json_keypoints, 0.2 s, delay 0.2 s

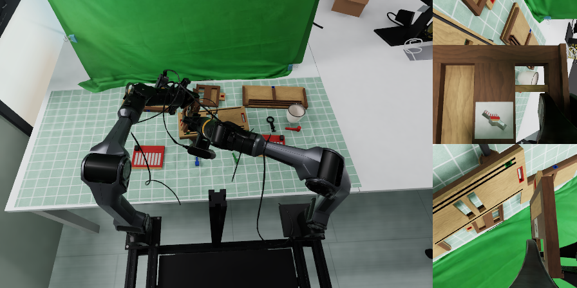R 290 81 256, 66 31 -69, 11 87 49, 37. L 409 95 246, 41 -71 -57, 31 -48 82, 14. Camera -170 45 951, 48 -3 -88, -5 -100 1
{"right": {"points": [211.5, 43.8, 339.2, 287.1, 55.8, 242.4, 293.3, 105.4, 270.4]}, "left": {"points": [359.6, 179.9, 314.4, 414.2, 86.4, 259.7, 403.7, 102.7, 231.9]}}

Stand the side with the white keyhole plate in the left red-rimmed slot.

{"right": {"points": [211.8, 49.2, 340.6, 289.9, 61.2, 245.8, 294.8, 111.7, 274.1]}, "left": {"points": [359.4, 179.9, 314.6, 411.8, 89.8, 254.2, 405.7, 99.4, 237.8]}}
